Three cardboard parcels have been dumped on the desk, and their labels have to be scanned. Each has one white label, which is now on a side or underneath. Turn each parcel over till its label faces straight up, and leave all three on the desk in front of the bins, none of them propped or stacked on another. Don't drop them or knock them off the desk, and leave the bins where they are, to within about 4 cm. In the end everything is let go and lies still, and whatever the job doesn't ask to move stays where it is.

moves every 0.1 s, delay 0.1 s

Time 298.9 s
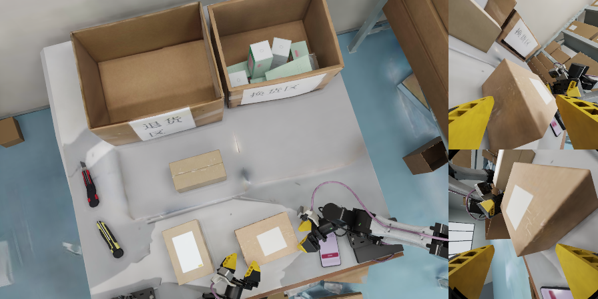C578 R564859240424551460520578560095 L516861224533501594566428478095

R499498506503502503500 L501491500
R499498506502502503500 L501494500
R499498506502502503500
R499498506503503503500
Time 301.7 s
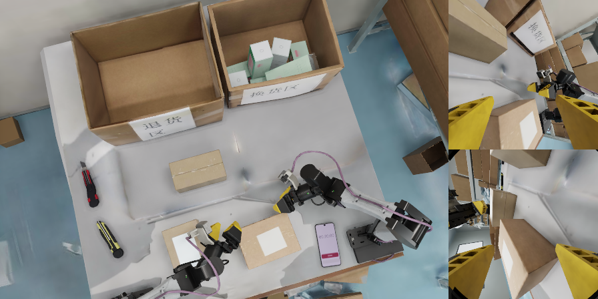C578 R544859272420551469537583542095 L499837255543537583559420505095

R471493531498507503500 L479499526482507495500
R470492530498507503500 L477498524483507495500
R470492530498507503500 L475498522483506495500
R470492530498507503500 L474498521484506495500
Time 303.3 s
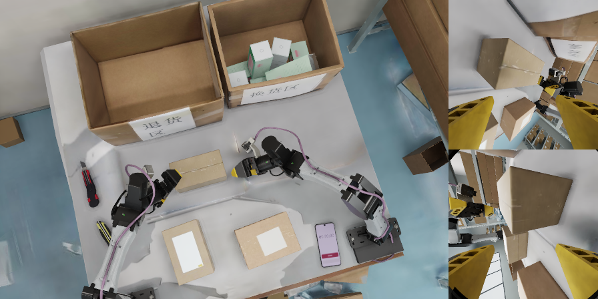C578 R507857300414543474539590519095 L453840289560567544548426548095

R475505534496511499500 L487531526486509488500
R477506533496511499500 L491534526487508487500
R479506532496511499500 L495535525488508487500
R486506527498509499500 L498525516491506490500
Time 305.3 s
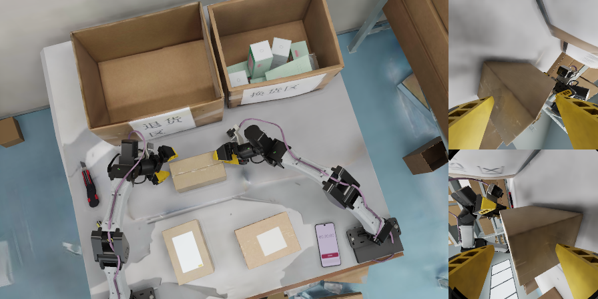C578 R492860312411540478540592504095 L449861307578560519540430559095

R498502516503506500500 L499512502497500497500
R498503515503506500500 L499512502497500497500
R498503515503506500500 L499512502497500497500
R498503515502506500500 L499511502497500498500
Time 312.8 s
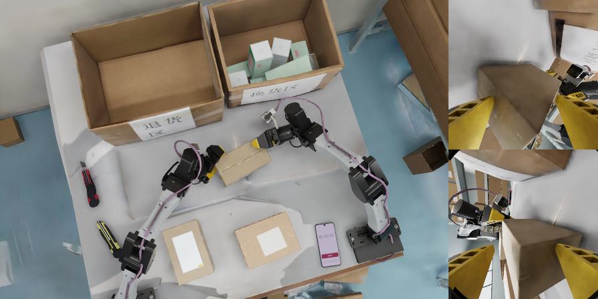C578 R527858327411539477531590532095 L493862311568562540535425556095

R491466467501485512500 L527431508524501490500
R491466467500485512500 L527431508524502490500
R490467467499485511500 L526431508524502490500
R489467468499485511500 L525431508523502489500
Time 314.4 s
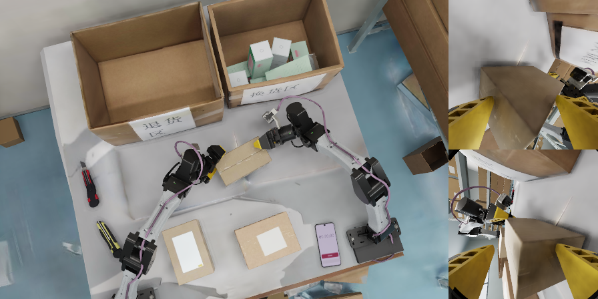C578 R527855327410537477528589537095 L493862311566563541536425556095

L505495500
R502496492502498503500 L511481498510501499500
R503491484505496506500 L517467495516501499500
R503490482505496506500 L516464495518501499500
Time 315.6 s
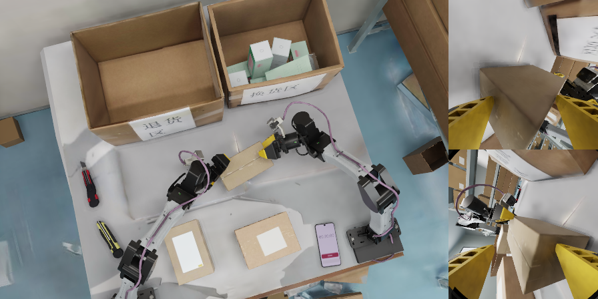C578 R530850320408532479518585549095 L496861305561563549544422546095

R495490485501493506500 L523429507524503488500
R495490484500493505500 L524429507523503488500
R495490484500493505500 L524429507523503488500
R495490484500493504500 L524429507523503488500
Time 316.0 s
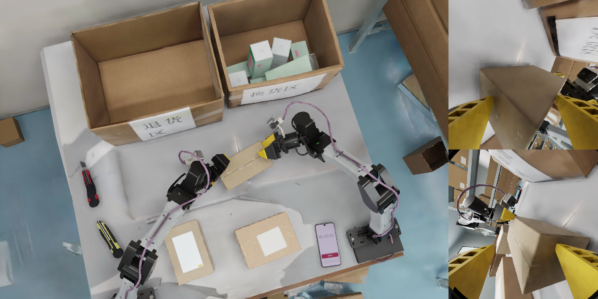C578 R530850320407531479517585550095 L495861305560563549544422545095

R495490484500493504500 L524429507523503488500
R495490484500493504500 L524429507523503488500
R495490484499493504500 L524429507523503488500
R495491484499493504500 L523430507523504488500
R495491484499493504500 L523431507522504487500
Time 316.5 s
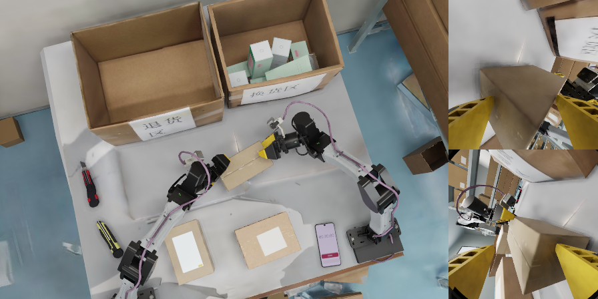C578 R530850320407531479517585550095 L496861305559563550544422545095

R500500500500500500500 L500500500500500500500
hold
L501498500
L502496501
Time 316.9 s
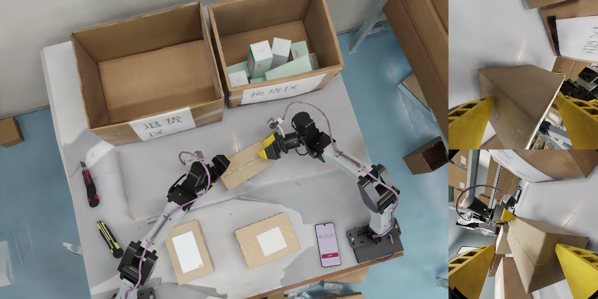C578 R530850319407531479517585550095 L495861305559564549545423545095

L502495502
R502497495502499502500 L508480501509501497500
R504494489504497505500 L514466500515501496500
R504493488505497505500 L514464499516501496500
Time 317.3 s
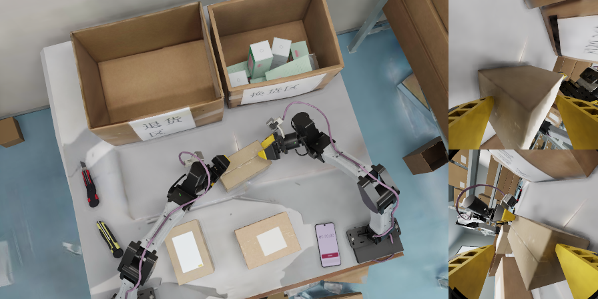C578 R530850319407531479517584551095 L495861304559564549545423545095

R503491484506496506500 L519450498521502495500
R501489482507495508500 L523437500526502493500
R500489483507494507500 L521435502526502492500
R499487480507493508500 L525424504530503489500
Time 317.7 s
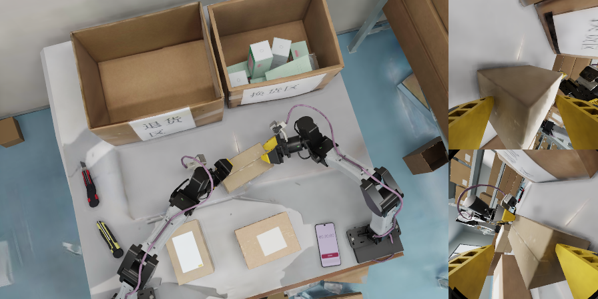C578 R532849316406529480514583555095 L497860302558563552548422540095

R498489482506493507500 L522426507527502488500
R497492483504494506500 L520428510526502488500
R496494485502494504500 L519430511524502487500
R495495485501494503500 L518431512523502487500
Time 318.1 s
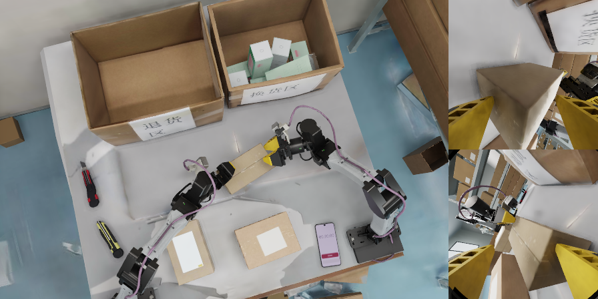C578 R533847315405526481510580559095 L499859300557561555550421536095

R495496485500494503500 L519431511523502486500
R497494479502492505500 L524417510529503485500
R497494479502492505500 L524417510529503485500
R497494479502493504500 L524417510528503485500
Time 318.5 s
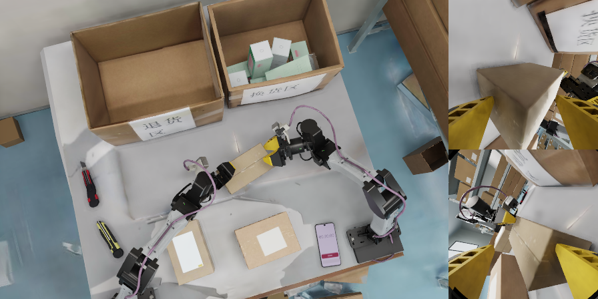C578 R533847315405526481509579560095 L499858300557561556551421534095

R495495481500493503500 L523418511527503484500
R495497481500493503500 L522419511526503484500
R495498482499493503500 L522419511525503483500
R495499481499493502500 L522419511525503483500
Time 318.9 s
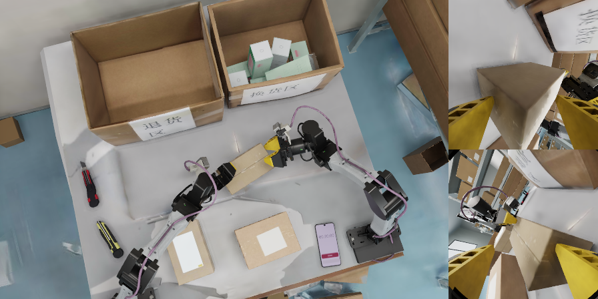C578 R533846314405524482508578562095 L499858300556560557552421533095

R495499481498493502500 L522420511525503483500
R495499482498493502500 L522420511525503483500
R495499482498493502500 L522420511525503483500
R495499481498493502500 L522420510525503483500
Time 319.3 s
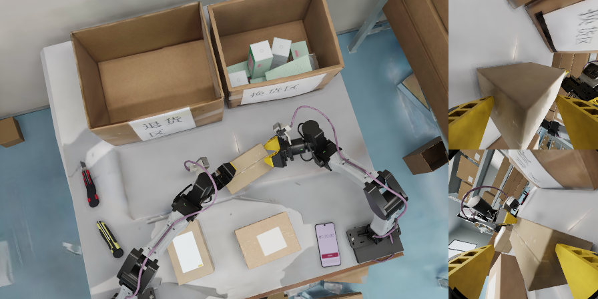C578 R533846315405524482508578563095 L499858300556560557552421533095

R495499481498493501500 L522420510525503483500
R495500481498493501500 L522420510525503483500
R495500481498493501500 L522420510525503483500
R500500500500500500500 L500500500500500500500
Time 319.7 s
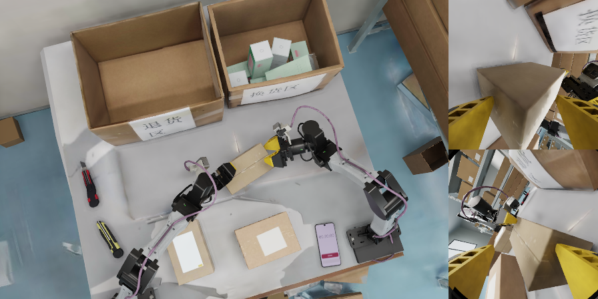C578 R533845315405524482508577563095 L499858300556560557552421532095

L500500500
hold
L501498502
L501497503
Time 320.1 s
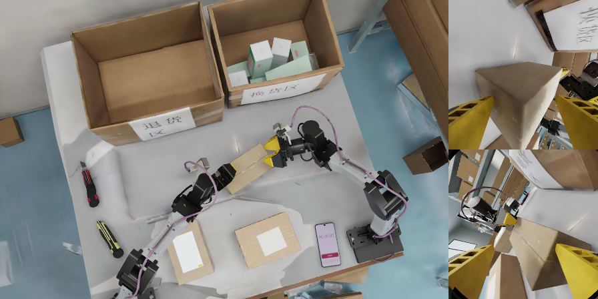C578 R533845314405524482507577563095 L499858299556561556552421533095

L501496503
L501495504
L501495504
L501495504503499499500
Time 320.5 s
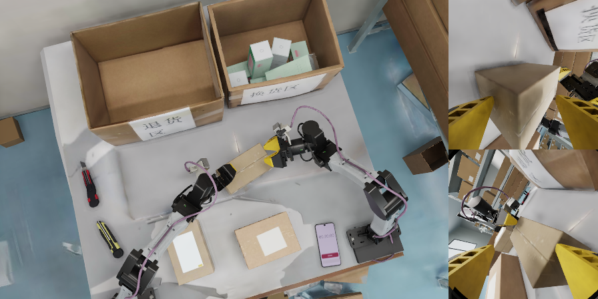C578 R533845314405524482507577563095 L499858299556561555552422533095

L501495505503499499500
L501494505503499499500
L501494505503499499500
R509500506 L492495499503499499500
R518500512 L483495493503499499500
R520507509497501498500 L486496485506505500500
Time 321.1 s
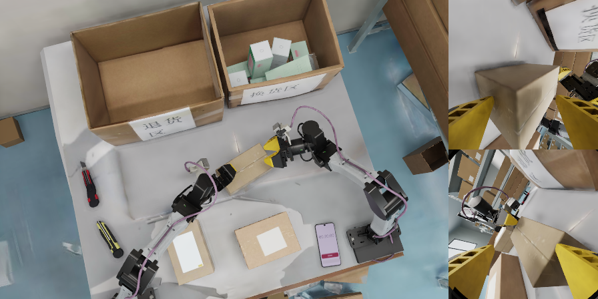C578 R533845314405523481506577563095 L499858298557561555552421533095

R519516505494504496500 L491497481510511501500
R517525501491506494500 L498500481513516503500
R515530497489507493500 L499504481514518504500
R512529498489508493500 L500505480515519504500
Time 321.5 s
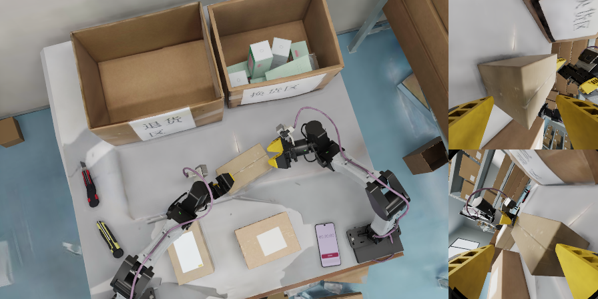C578 R537848312405524479507580560095 L498858291563557552555419522095

R510526499490509493500 L500503479516519504500
R507523500492509494500 L503501480516518503500
R505520501493509494500 L506500483515515502500
R504517503494509495500 L507500486513513502500
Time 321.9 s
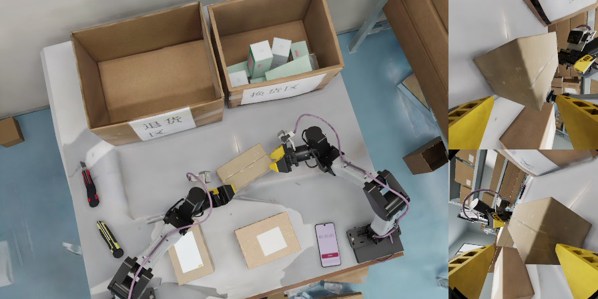C578 R539855308406526479512585551095 L499860284571553545559419501095

R504513506496509495500 L503501491510508501500
R504512508497508496500 L500504495508505501500
R505511508498508496500 L498506497506502502500
R505511508498507496500 L498508497506502502500
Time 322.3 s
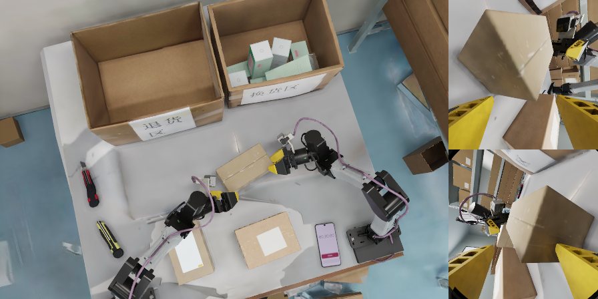C578 R539857307406527480515587548095 L502860280576550542559420489095

R505512507497507496500 L498511497505501502500
R505511507498507496500 L497513497504501503500
R505512507497507496500 L497515497504501503500
R505512508498507496500 L496514499503500503500
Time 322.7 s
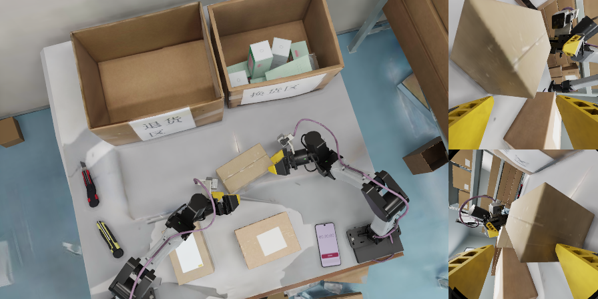C578 R539857306406528480516587546095 L504860279577548542558420483095

R505510509499506496500 L494515500502499503500
R505509509499506496500 L493515502501498503500
R505510509499506496500 L492515502500498503500
R505510509499506496500 L492515502500498503500
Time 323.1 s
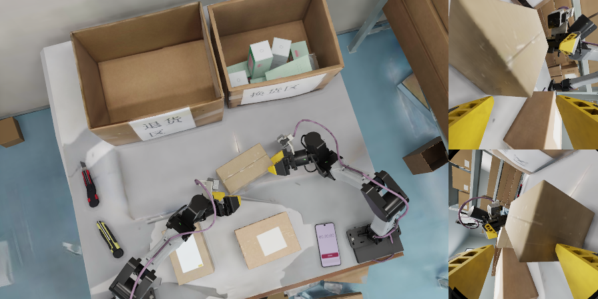C578 R539858306406528481517587546095 L504859278578546542557420481095

R505509509499506496500 L492516501499498503500
R506509509499506496500 L492516501499498503500
R506509509499506497500 L492516501499498503500
R506509509499506497500 L492516501499498503500
R506509509499506497500 L492516501499498503500
R505509509499506496500 L493515502499498503500
R505509509499506496500 L495511503500498503500
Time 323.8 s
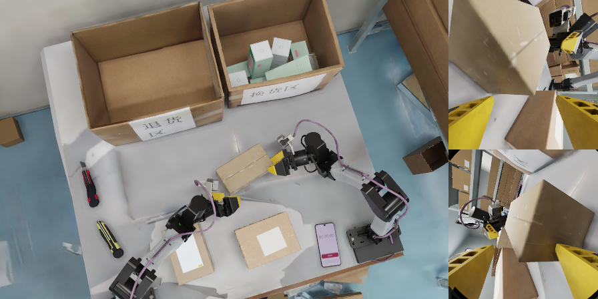C578 R539858306406528481517587546095 L504861277578547542558421481095

R505508509499505497500 L497508503
R505508508499504497500 L497508503
R505507507498504497500 L497508502
R505507507498504497500 L498508502
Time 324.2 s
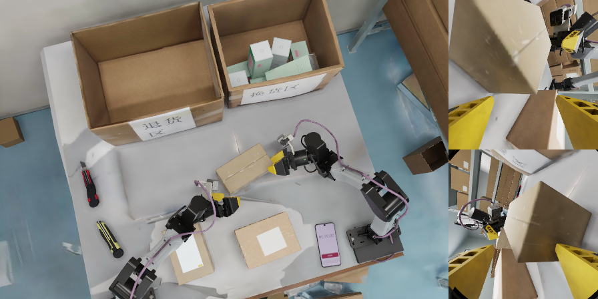C578 R539858306406528482518587546095 L503861277578547542558421480095

R505507507498504497500 L498508502
R505507507499504497500 L498508501
R505507507499504497500 L498507501
R504507505499503497500 L499507501
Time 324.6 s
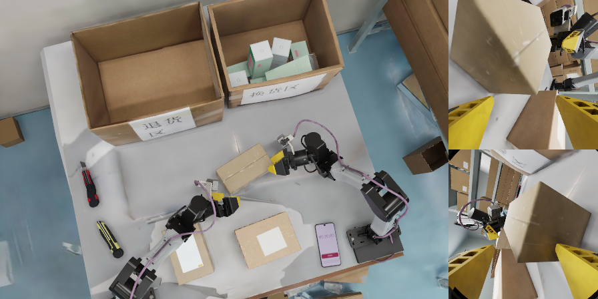C578 R539858307406529483518587546095 L503861278577547542559421480095

R504507505498503497500 L499508501
R504507504498503497500 L498507501
R504507505498503497500 L498507501
R504507504498503497500 L498507501
R504507504498503498500 L499507501
R504506504499503498500 L499507501
R504507504499503498500 L499507501
R503505505499503498500 L499506501
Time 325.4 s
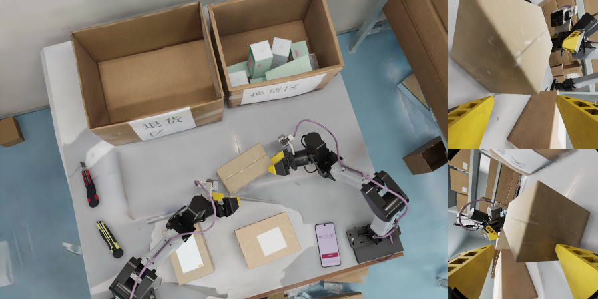C578 R539859307406529483519587545095 L503862278577548542559422481095

R503505505499503498500 L499505501
R503505505499503498500 L499505500
R503505505499502498500 L499505501
R503505505500502498500 L499505501
R503504505 L499505501
R503504505 L499505500
R503504505 L499505500
R503504505 L499504500
R503504505 L499503500
R502503504 L499504500
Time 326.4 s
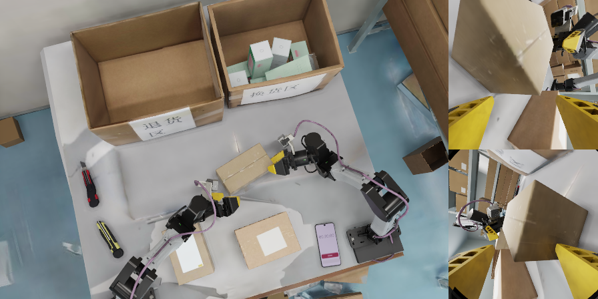C578 R539859307406530484520588544095 L503862278577548542559422481095

R501502503 L499504500
R501502502 L499504500
R500501502 L499503501
R500501502 L500503501
R500501502 L500503501
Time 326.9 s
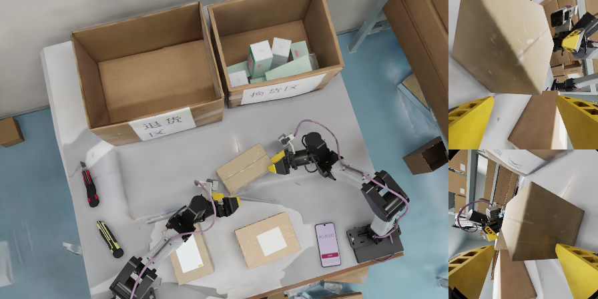C578 R540860307406530484521587544095 L503863278577548542559422481095

R500501502 L500502501
L500501501
hold
hold
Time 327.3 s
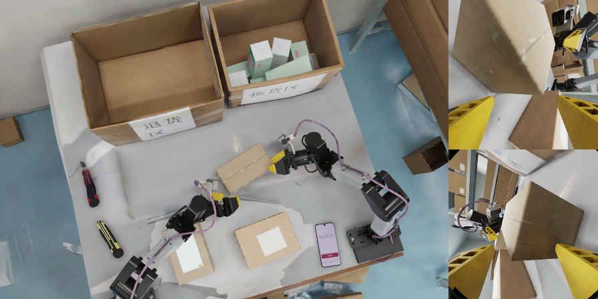C578 R540860307406531484521587544095 L503863278577548542560422481095

R493500496500501500500 L510498509501502499500
R485499490499502501500 L520495517501503499500
R483496485499499502500 L523484518505504496500
R484493479499495504500 L521472511507505494500
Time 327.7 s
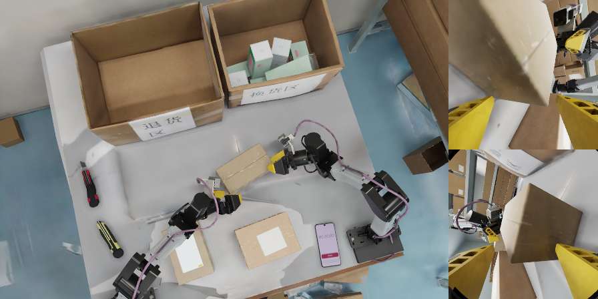C578 R538860307406531486522587545095 L506864282577548543560422481095

R497491470499496504500 L521469493508506493500
R504489457500496506500 L527464483509507492500
R510489447499496505500 L533465472509508492500
R512488443498496505500 L535466464508509491500
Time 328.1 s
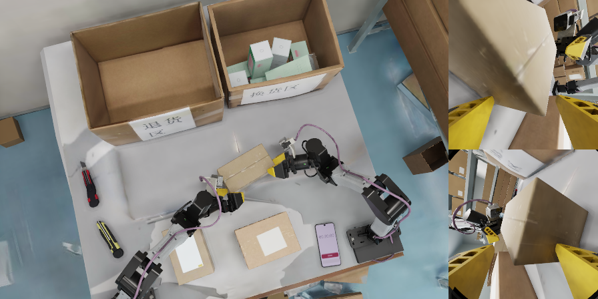C578 R540860304405531490524586545095 L508864281577548542560423479095

R509481443496496505500 L536459460505510488500
R509476442493495504500 L537451459502510486500
R496469465489494502500 L526442480497510483500
R483464487486492501500 L515433500495509481500
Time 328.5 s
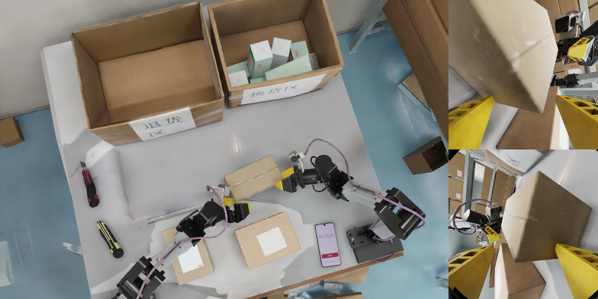C578 R547859292406533494528587541095 L513864272578549539559422478095

R476466498487491501500 L509430512496508480500
R475468504484491500500 L506427518494509479500
R477478502478490496500 L503427523493509479500
R479489502472491492500 L500431527491509479500
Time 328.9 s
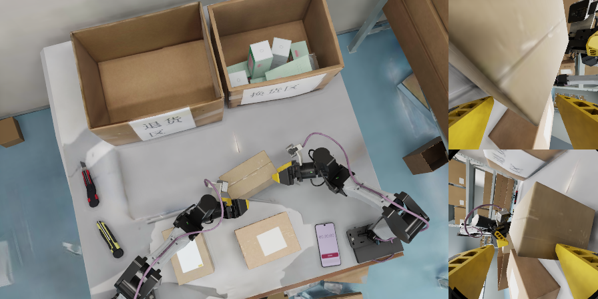C578 R542848299406534494530589534095 L512860274582548529553416491095

R480493501470491490500 L499438529490510480500
R481498496468490491500 L499449528488510481500
R480500494467490491500 L499457526487510482500
R480503494466490492500 L498466524485510483500
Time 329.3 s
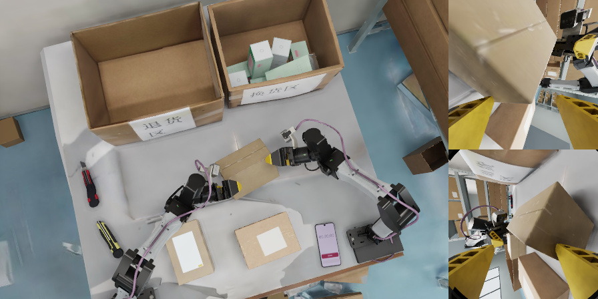C578 R537846310410543491541590514095 L506851286588542520542409507095

R480504493466491493500 L498472522484511484500
R480507494466491494500 L497481523482510485500
R480511494466492493500 L496488523481509486500
R481518494469492494500 L496497522484507489500
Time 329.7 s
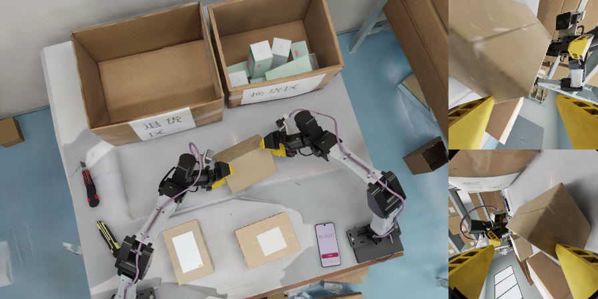C578 R534848321414549484550586494095 L501850296593534509531408525095

R482523492472492495500 L497505519487507492500
R484528489477493497500 L498512515491506495500
R485530488480493498500 L500517511493505497500
R487523482484493500500 L503512502495505498500
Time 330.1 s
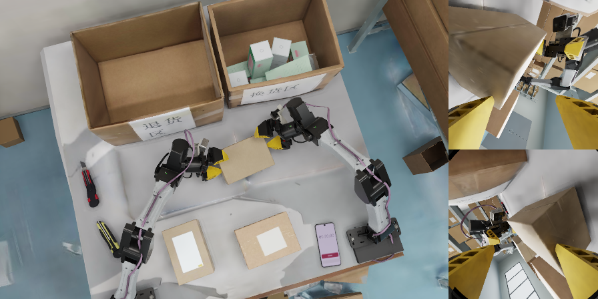C578 R531854329417551478555581480095 L497854306596529504526410536095

R492516486488495501500 L501507496496505499500
R497518488491496499500 L498508494496503500500
R498519489491497499500 L497508493495502500500
R502517491492497499500 L493506492495502500500
